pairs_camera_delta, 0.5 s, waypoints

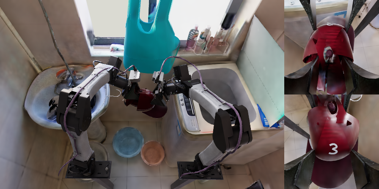R 59 13 868, -87 16 47, 18 -79 59, 66. L -16 -1 864, 89 35 30, -12 80 -59, 43. Camera 1664, 1 -57 -82

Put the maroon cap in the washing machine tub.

R: position x=-2 y=-4 z=-2 rotation rx=+1.0 ry=-0.4 rz=+0.3 grip=-41 | L: position x=+0 y=-1 z=+0 rotation rx=+0.6 ry=-0.2 rz=-0.1 grip=-43
